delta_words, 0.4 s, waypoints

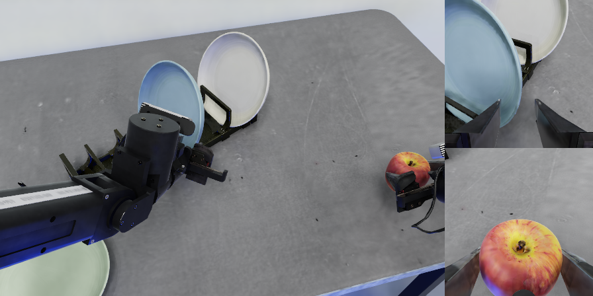R 329 542 403, -28 58 76, 94 1 34, 70. L -57 493 425, 26 50 83, 93 10 -35, 32. Camera 617, 0 76 65, 100 0 0

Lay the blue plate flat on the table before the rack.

R right 0 close 13 L right 10 down 3 away 19 tipaway 1 cw 1 tipright 1 open 1
